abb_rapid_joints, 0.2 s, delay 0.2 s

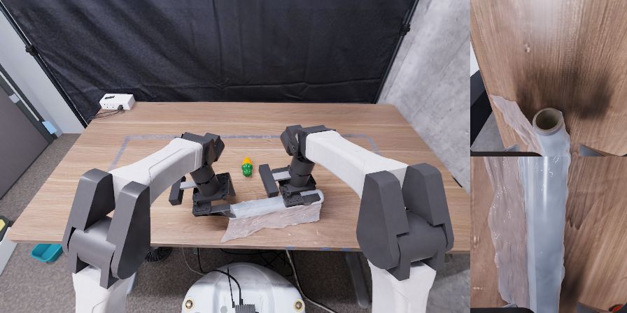R joints 12 123 100 -64 0 -90, 428 -207 58, 5 2 -100, 98 20 5, 74. L joints -21 127 103 -65 13 -112, 390 11 61, -6 -22 -97, 100 0 -6, 74. Camera 38 12 641, 69 -1 -73, -2 -100 0
T_ROB_R: MoveAbsJ [11.6,123.4,100.2,-63.6,-0.3,-90.0], vmax, fine, tool0;
T_ROB_R: g_MoveTo 74.0;
T_ROB_L: MoveAbsJ [-21.4,126.8,103.2,-64.5,13.3,-112.1], vmax, fine, tool0;
T_ROB_L: g_MoveTo 74.0;

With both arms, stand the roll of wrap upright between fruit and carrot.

T_ROB_R: MoveAbsJ [11.5,127.8,100.6,-62.7,-0.3,-89.1], vmax, fine, tool0;
T_ROB_L: MoveAbsJ [-21.9,131.1,102.8,-62.0,13.9,-112.8], vmax, fine, tool0;
